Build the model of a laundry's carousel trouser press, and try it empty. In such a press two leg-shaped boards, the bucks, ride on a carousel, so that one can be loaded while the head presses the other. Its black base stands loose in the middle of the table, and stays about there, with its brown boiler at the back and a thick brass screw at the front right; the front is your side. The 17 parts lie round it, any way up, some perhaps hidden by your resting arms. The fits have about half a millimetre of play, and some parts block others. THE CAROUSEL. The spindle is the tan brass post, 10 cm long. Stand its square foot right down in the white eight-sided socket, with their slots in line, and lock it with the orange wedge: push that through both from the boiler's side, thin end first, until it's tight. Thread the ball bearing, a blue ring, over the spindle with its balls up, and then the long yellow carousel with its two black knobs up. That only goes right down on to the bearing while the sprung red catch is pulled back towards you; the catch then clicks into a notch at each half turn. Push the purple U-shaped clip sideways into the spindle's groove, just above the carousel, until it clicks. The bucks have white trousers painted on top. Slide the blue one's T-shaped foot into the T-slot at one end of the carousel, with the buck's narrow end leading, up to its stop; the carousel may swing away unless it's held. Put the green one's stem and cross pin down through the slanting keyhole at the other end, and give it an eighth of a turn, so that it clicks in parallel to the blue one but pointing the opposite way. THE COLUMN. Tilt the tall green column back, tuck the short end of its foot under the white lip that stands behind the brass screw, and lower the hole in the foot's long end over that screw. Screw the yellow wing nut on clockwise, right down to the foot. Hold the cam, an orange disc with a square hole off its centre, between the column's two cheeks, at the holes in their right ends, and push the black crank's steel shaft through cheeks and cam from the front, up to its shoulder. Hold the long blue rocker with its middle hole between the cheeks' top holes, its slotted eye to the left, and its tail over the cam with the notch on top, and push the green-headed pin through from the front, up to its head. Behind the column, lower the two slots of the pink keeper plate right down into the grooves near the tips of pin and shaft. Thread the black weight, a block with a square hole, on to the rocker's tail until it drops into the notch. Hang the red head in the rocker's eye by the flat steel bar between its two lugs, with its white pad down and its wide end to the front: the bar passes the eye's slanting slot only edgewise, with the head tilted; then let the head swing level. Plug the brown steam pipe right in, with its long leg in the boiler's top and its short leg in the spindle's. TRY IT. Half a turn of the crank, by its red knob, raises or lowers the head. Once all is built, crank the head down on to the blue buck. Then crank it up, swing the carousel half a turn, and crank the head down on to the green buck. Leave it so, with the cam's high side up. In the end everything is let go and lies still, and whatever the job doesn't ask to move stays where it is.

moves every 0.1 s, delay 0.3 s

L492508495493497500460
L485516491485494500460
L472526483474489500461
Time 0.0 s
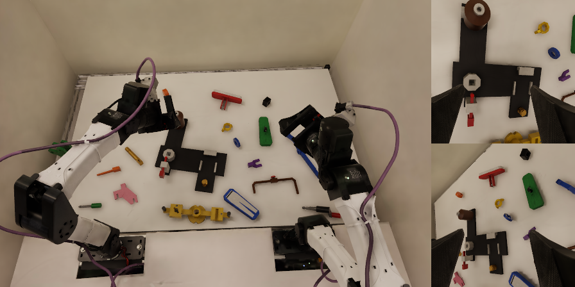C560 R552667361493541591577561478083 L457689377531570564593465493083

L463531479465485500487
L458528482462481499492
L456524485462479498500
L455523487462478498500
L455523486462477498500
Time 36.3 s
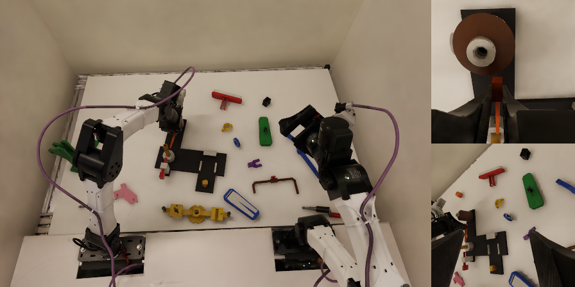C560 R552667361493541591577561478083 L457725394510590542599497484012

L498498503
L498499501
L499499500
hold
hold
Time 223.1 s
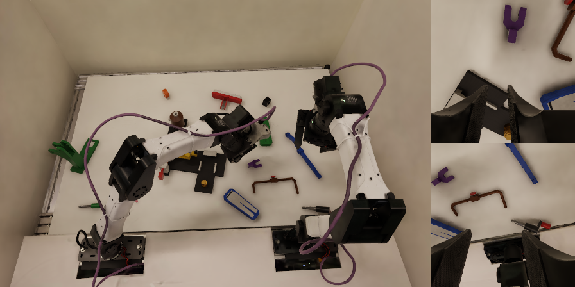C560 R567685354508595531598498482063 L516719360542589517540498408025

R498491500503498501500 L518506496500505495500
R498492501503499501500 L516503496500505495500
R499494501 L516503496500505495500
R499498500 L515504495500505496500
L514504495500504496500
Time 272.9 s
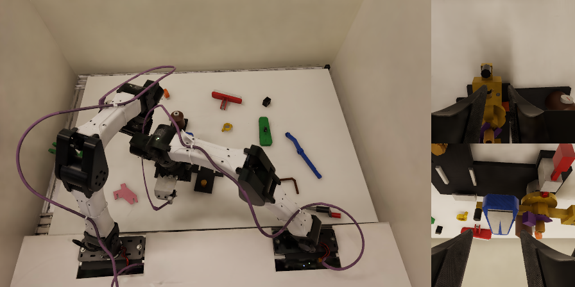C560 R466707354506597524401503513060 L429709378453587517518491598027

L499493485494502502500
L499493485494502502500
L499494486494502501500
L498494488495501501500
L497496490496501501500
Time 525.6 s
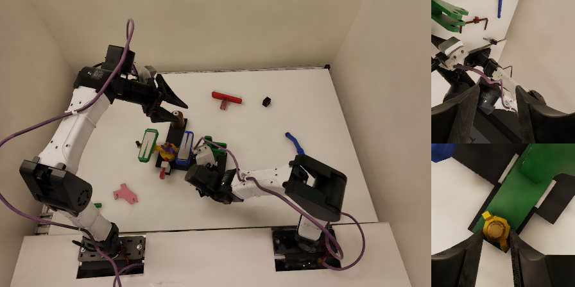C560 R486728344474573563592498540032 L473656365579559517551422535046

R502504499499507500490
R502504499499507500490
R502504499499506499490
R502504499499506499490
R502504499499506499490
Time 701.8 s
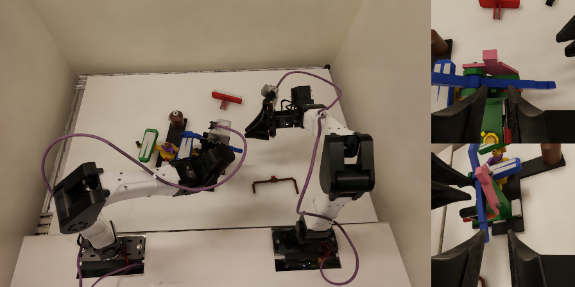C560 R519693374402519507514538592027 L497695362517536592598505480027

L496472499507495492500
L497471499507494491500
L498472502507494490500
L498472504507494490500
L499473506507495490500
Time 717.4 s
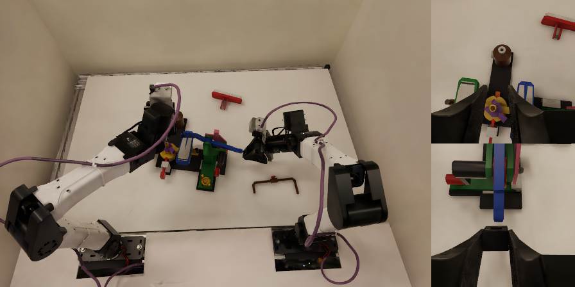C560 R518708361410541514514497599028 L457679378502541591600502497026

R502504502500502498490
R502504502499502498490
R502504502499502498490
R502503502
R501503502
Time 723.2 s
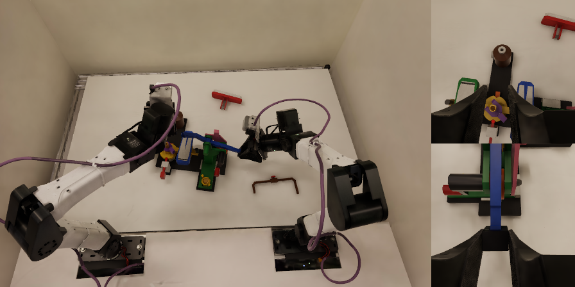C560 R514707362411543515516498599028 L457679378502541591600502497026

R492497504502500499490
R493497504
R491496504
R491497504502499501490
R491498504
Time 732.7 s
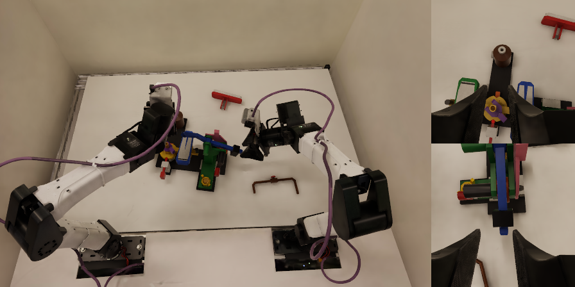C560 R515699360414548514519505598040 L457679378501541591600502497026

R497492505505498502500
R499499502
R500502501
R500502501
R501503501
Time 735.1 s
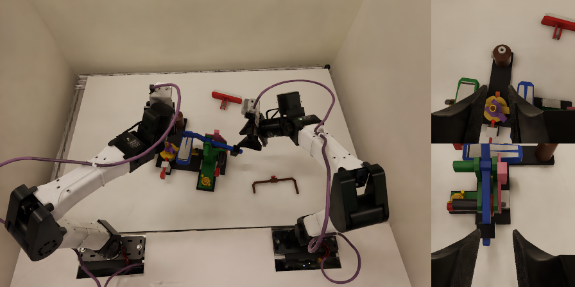C560 R513693370411543517517496599040 L457679378501541591600502497026

R506505550511503498500
R506505540509503498500
R507507539508502498500
R508507541509502498500
R509510547509502498500
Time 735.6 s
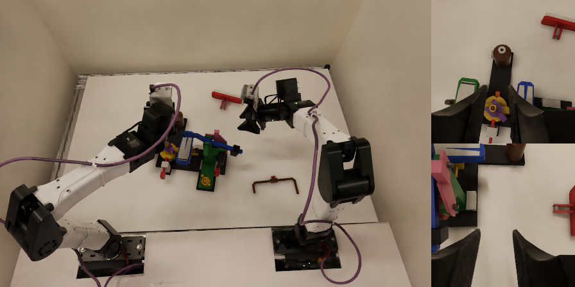C560 R514696388412543523519488597040 L457679378501541591600502497026

R508510538508502498500
R509512537507502498500
R509512538508502498500
R511514544509503498500
R511513537508503498500
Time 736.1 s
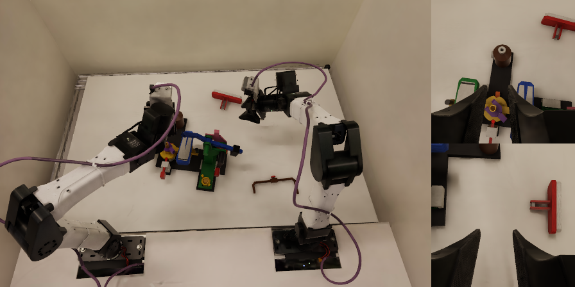C560 R516701401414543526521483596040 L457679378501541591600502497026

R512516535507503498500
R512516536507502498500
R513518541508503498500
R512517533506502498500
R513520530505503498500
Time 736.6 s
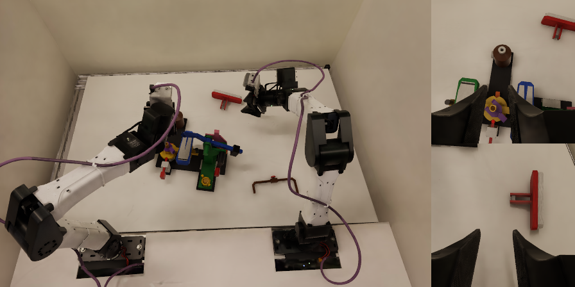C560 R520708415415543531523478595040 L457679378501541591600502497026

R512518529506503498500
R512517531506503498500
R511514524505503498500
R508513520504502498500
R505510517504502499500
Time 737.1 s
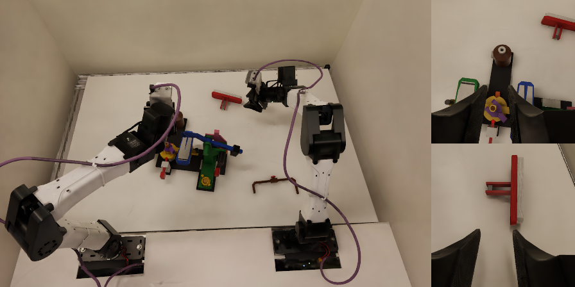C560 R524717426417543535526474593040 L457679378501541591600502497026

R503508517504501499500
R503509514504502499500
R503508512503502499500
R503505509503502499500
R501504509
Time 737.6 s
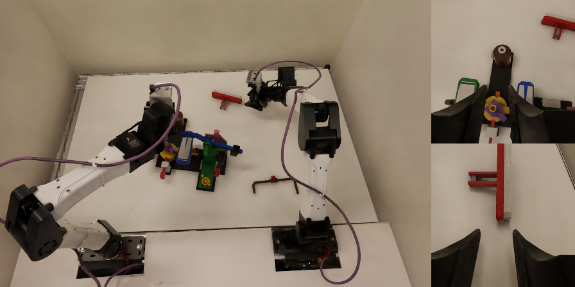C560 R525722432417543537527473592040 L457679378501541591600502497026

R499504508502500499500
R497505508
R496506506
R496506502
R497504502
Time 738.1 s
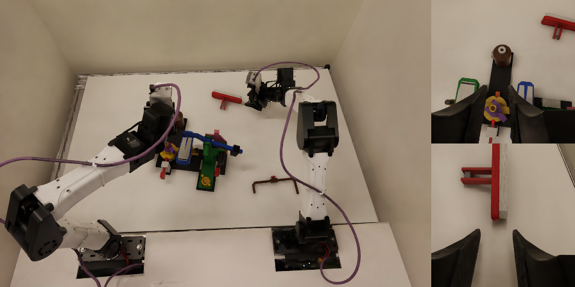C560 R525724434418543538527471592040 L457679378501541591600502497026

R498502502
R498501502
R498501502
R498501502
R499501502
R499501502
hold
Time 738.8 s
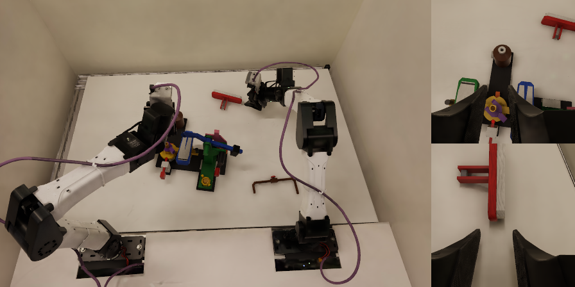C560 R525725434418543538528471592040 L457679378501541591600502497026

hold
hold
hold
hold
hold
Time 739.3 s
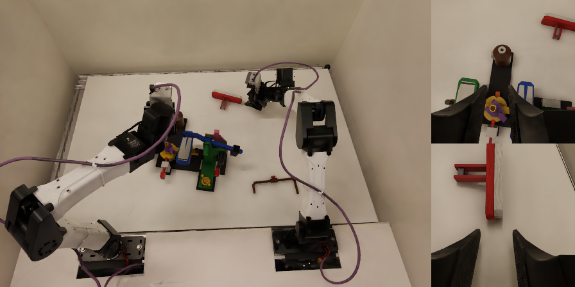C560 R525725435419543539528471591040 L457679378501541591600502497026

hold
R494501502
R490502505500501500500
R484505507
R482508506
R483508506
R489506505
R493504506
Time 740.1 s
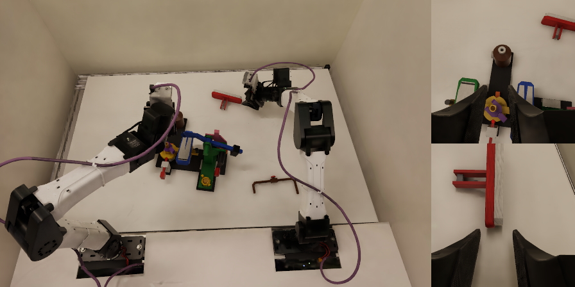C560 R521727436418543538527469591040 L457679378501541591600502497026

R495502506
R494502506
R493503505499501501500
R494503503
R494503503
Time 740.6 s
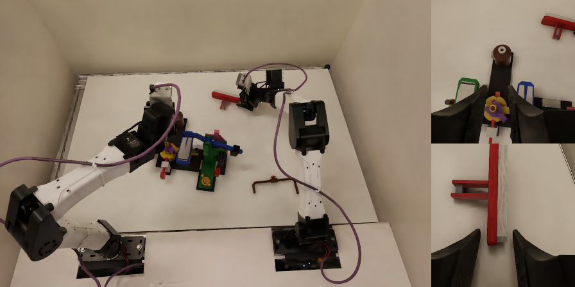C560 R517729438419543539527469591040 L457679378501541591600502497026

R495502502
R496501502
R498501501
hold
hold
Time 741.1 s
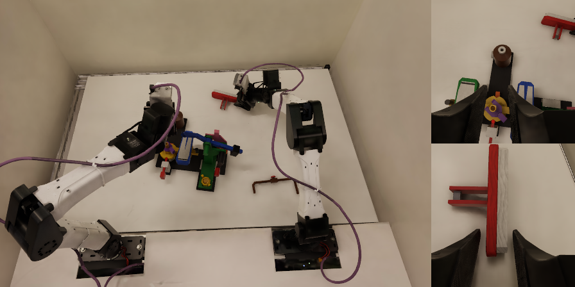C560 R514730438418543538527469591040 L457679378501541591600502497026

hold
hold
hold
R501501501500500500468
R501501501500499500468
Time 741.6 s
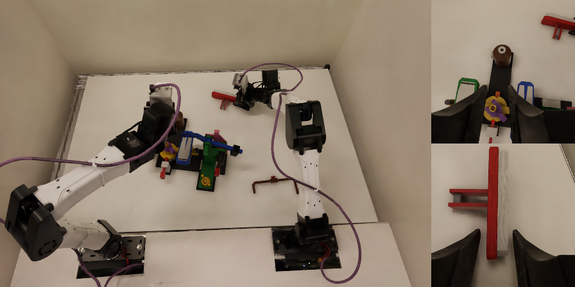C560 R514730438418543539527470591040 L457679378501541591600502497026

R501500500500499500478
R501500499500499500495
R501500498500499500494
R501500498500499500494
R500500498
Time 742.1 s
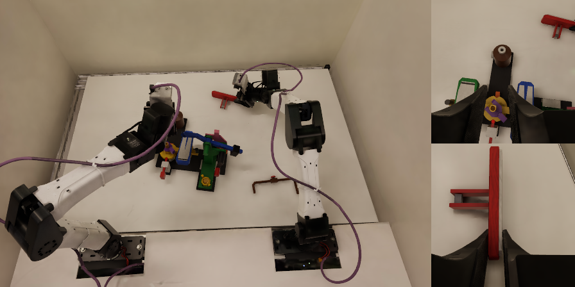C560 R514730439418543539528470591014 L457679378501541591600502497026

R500500498
R500500498
R500500498
R499500498
R499500498
R499500498
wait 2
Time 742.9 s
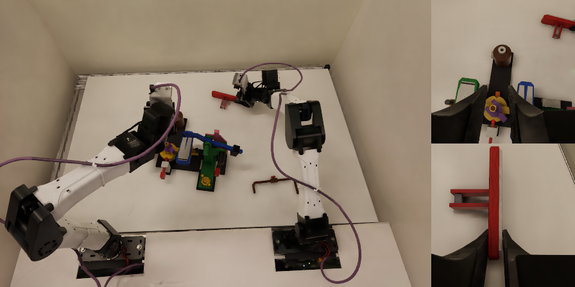C560 R514730439418543538527470591014 L457679378501541591600502497026

hold
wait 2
R501493496496501500490 L500504498499501500500
R501486492493501500490 L501507496497503501500
R497474477482503502490 L510517490487509502511
R492462464471505505490 L519526484478515504511
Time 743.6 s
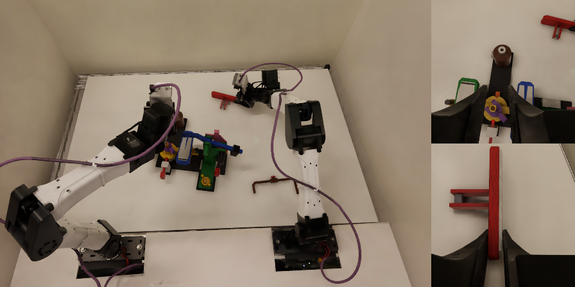C560 R513730438418543538527470592014 L457679378501541591600502497026

R483449449463507507490 L530523488472520504508
R472436442461507509490 L539515493470521503500
R463426440464506511490 L543503504474520500500
R458421442466505512490 L545496510477518499500
R462426448470505512490 L539497515483515499500
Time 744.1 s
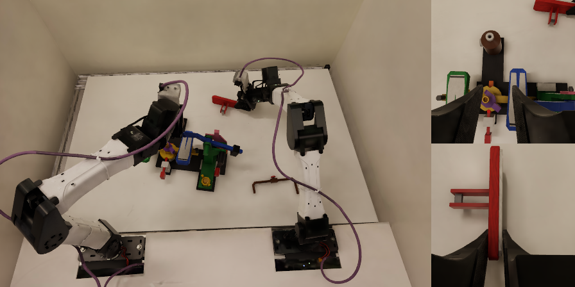C560 R512726426419552526532503595014 L465683377513557581598502483037

R467433454473505511490 L533498518487511499500
R474444462479504510490 L519506512490508500500
R477450468484503509490 L510509508492505501500
R482457477490501508490 L502508501494503501500
R485463482494500506490 L500503499496502500500
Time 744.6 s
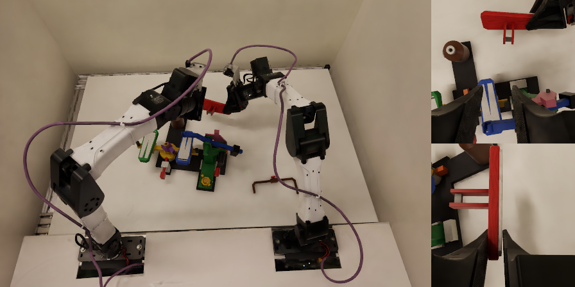C560 R500708408415552510535540585014 L482680386526569567595495468037

R490471488497500505490 L499499498
R492474493500500505490 L499498499
R494474496502500505490 L499497499
R494474497503500505490 L499497499
R494474498503500505490 L499497499
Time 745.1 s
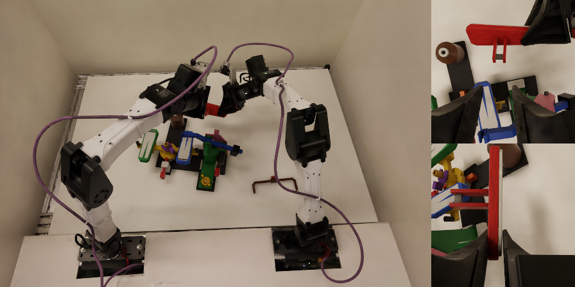C560 R496704402414551505535550579014 L482683387527572564594495467037

R494474498504500505490
R494477498504499504490
R495484499503499503490
R497496500
R499505501
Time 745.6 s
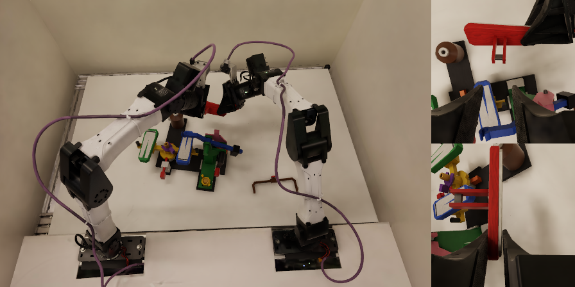C560 R496698402413549507534550580014 L482682386527573563594494466037

R501507502
R501507502
R501507502
R501507502
R501507502
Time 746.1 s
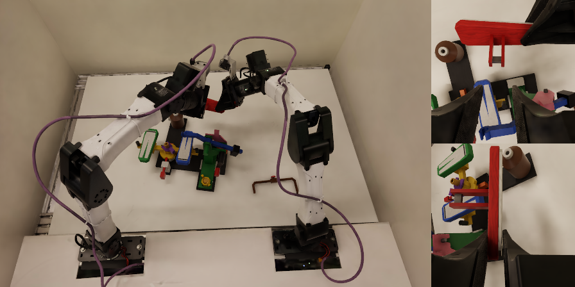C560 R495695401412547507532549581014 L482682386528573563594494466037

R501507502
R501507502
R501507502
R501505501
R501502501
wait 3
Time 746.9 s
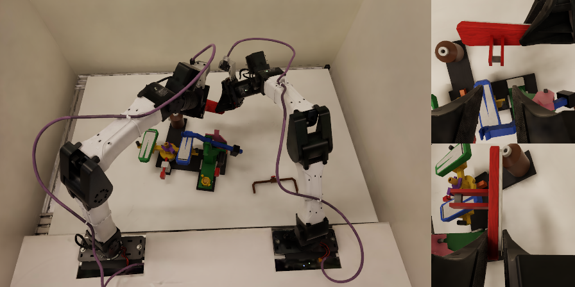C560 R495697401412547506532550580014 L482682386528573563594494466037

L502502504
L504504508501501499500
L507508514502501499500
L510513519503502499500
L511518522
L511519521501501499500
L508514517
L507511514
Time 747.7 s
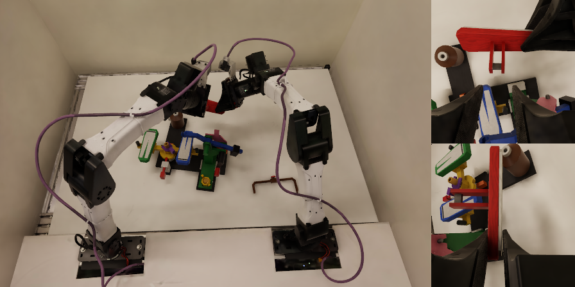C560 R495697401412547506532550580014 L483685390528573563594495465037

L507508512
L507507511
L506507510
L505507509
L505507508500501499500
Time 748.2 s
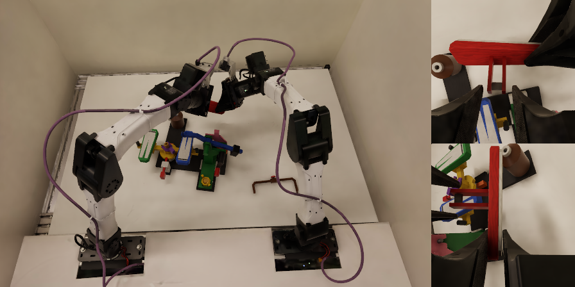C560 R495697401412547506532550580014 L485691395527573563594494466037

L505507508
L505506507
L503506505
L503506505500500500500
L503504504
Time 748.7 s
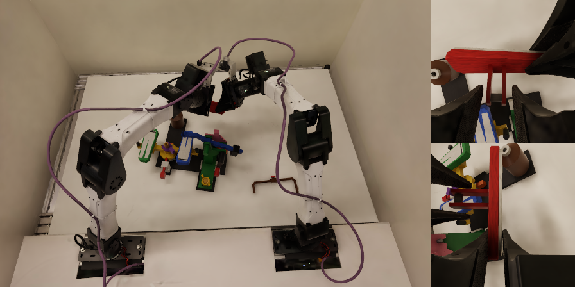C560 R495697401412547506533550580014 L486694397528573562594494465037

L503504504
L502503503
L502501502
L502501502
L502501502
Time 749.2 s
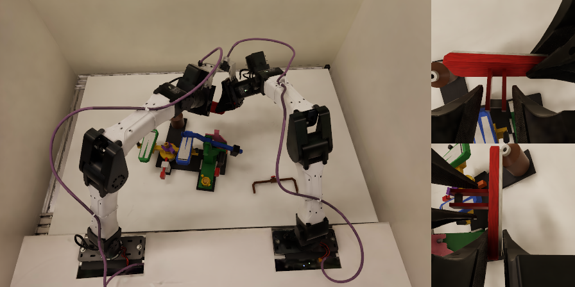C560 R495697401412547506533550580014 L486695398527574562594494465037

L502501502
L501501502
hold
hold
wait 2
L500500500500500500472
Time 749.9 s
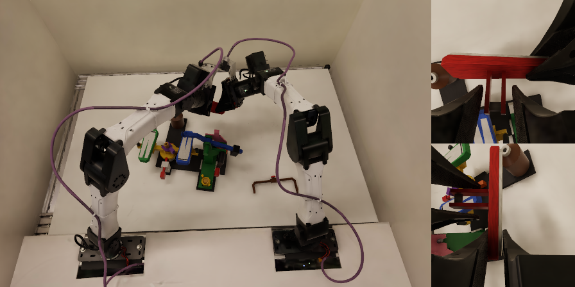C560 R495697401412547506533550580014 L487695398528573562594494465037

L500500500500500500472
L500500500500500500480
L501500499500500499488
L501500499500500499488
L501500499500500499488
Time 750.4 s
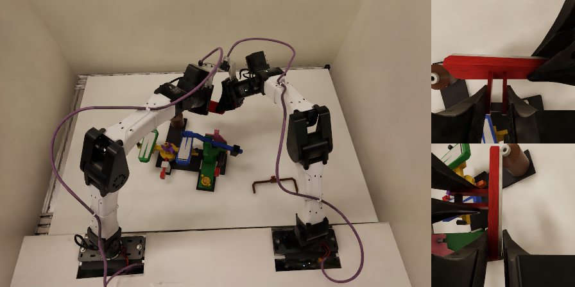C560 R495697401412547506533550580014 L486695399527573562594495465022

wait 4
R500500500501500500527
R500499500501500500527
R500499500501500501523
hold
hold
L498499499
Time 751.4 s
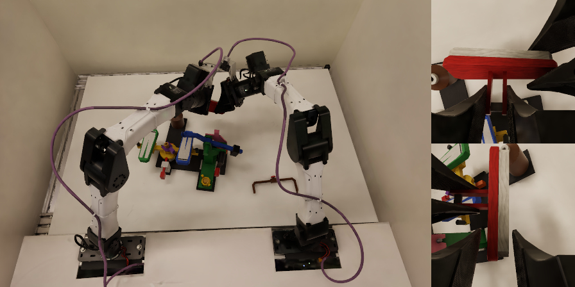C560 R495697401412548507533550580040 L487695399528573562593494465022

R500502497 L498499499
R506502497 L498499499
R512500497 L499498499
R518497496 L499497500
R523494495497500499500 L499497500
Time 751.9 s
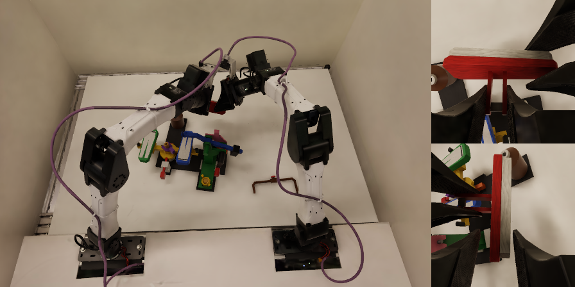C560 R495695402412547508532548582040 L487696398528573562593494465022

R525492495497501499500 L500497500
R519492496 L500497500
R514490496 L500497500
R511491496 L500497500
R511491497 L500497500
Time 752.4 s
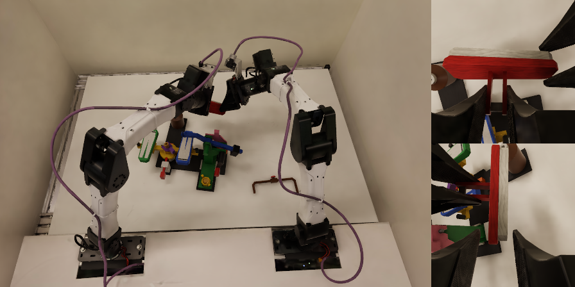C560 R501694402412547508533549581040 L487696398528573562593494465022

R512490498 L500497500
R511490499 L500497500
R510490499 L499497500
R510490498 L500497500
R508492498 L500497500
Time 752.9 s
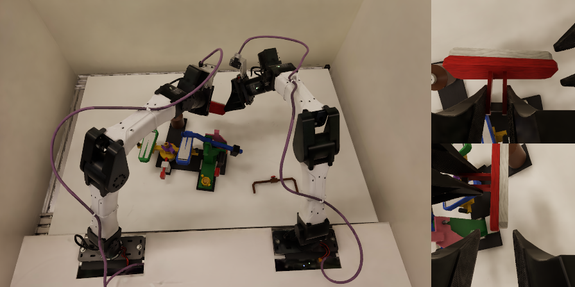C560 R504693401412547507533549581040 L487696398528573562593494465022

R506492499 L500497500
R504493499 L500497500
R503494500 L500497501
R503495499 L500497500
R503495500 L500497501
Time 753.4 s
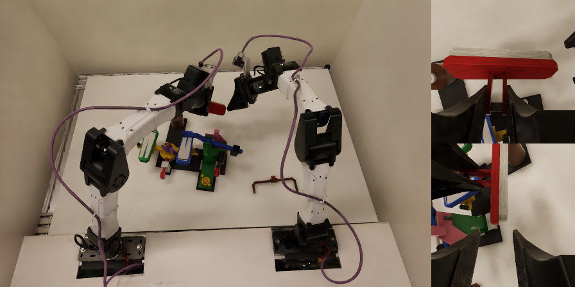C560 R506692401412547507533549581040 L487696398528574562593494465022

R502495500 L500497500
R502497500 L500498501
L500498501
hold
hold
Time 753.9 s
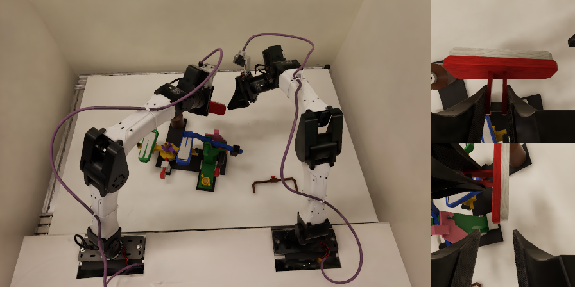C560 R506690401412547507533549581040 L487696398528573562593494465022

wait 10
L489500497498496501490
L479498494497491501490
L461495486493483501490
L446491479490476500490
L444492469485474495490
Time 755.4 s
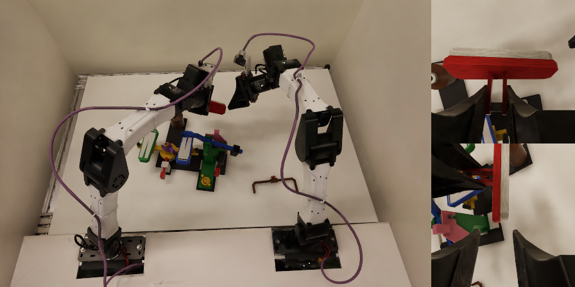C560 R507690400412547507533549581040 L486695398527574562594494466022

L447497461480475490490
L464510464474477485490
L480521469469480481490
L493527474466481478490
L501525476465482476490
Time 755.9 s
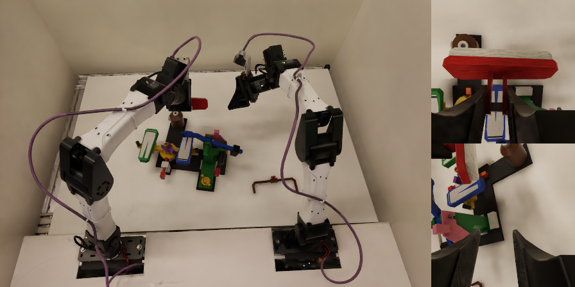C560 R507690400412547507533549581040 L468685391517578561598482495022

L505519479465481475490
L507516479464481475490
L507512480464480476490
L507509480463480476490
L506506480462479476490
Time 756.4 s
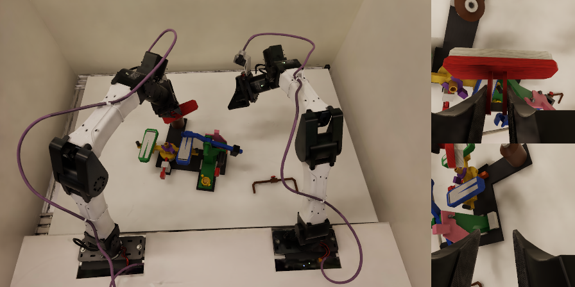C560 R507690400412547507533549581040 L464687387528588540587460528022

L506502481462479476490
L504500480462482477490
L502498478463486478490
L499508472462491481490
L495518465461495483490
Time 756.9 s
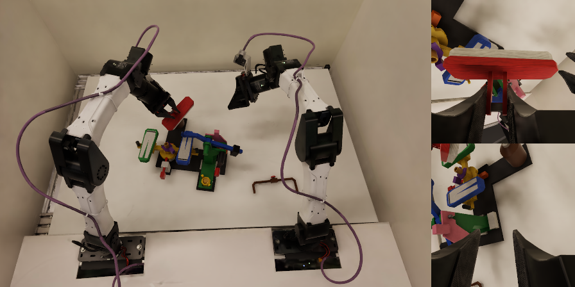C560 R507690400412547507533549581040 L463684385544588521563454563022

L494531466463498486490
L493540469466498487490
L498546469468498490490
L503546468470499492490
L511531472478501493490
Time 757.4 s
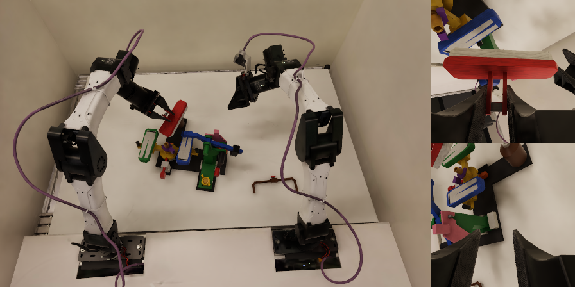C560 R507690400412547507533549581040 L458686380556583500548467581022

L516518477484502494490
L515509482488502494490
L513507484489502494490
L512507484488501494490
L511508484488501495490
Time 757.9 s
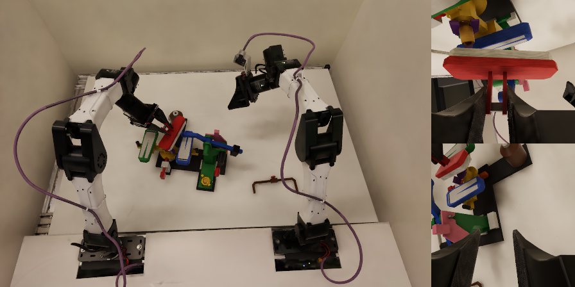C560 R507690400412547507533549581040 L457696376558581489547478586022

L511508484488501495490
L510508484488501495490
L509508485489501496490
L506507488490500497490
L503503492493500498490
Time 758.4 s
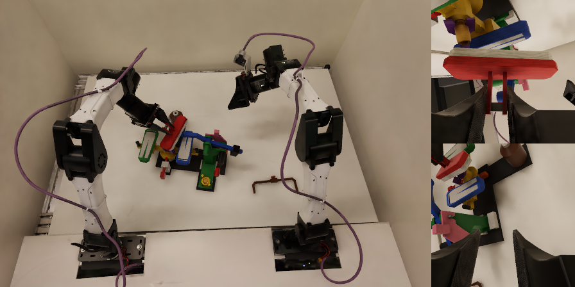C560 R507690400412547507533549581040 L459696375559579488547478585022

L501499496497500499490
L500498498
hold
hold
hold
